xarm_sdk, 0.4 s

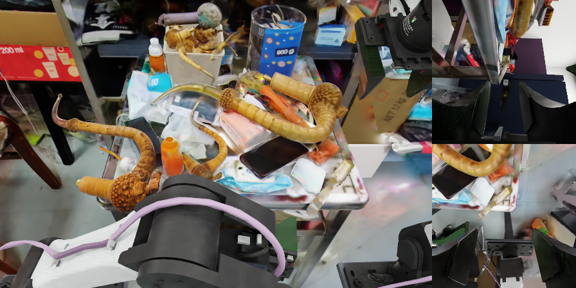R 240 -257 241, 41 0 -91, 3 -100 1, 80. L 107 -105 13, 96 -27 -3, 3 -1 100, 41. Camera -159 51 550, 67 -4 -74, -4 -100 2
right.set_servo_cartesian([239.8, -257.1, 240.9, 179.5, -24.2, 1.8])
right.set_gripper_position(778)
left.set_servo_cartesian([107.1, -104.5, 13.5, 91.9, 0.0, 74.1])
left.set_gripper_position(403)

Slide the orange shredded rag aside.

finish()
